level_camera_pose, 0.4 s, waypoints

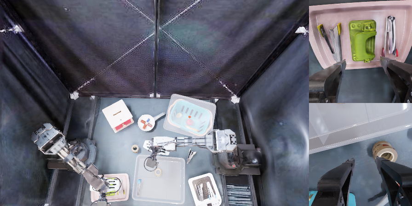R 29 1162 245, 2 100 0, -95 2 32, 34. L -248 1181 54, 0 100 1, -100 0 -5, 60. Camera 1250, 1 90 44, 100 -1 0
R507791311502600500405502532034 L438795264500600501400500495060

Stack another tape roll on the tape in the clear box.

R504793319500600500407500537036 L438795264500600501400500495061
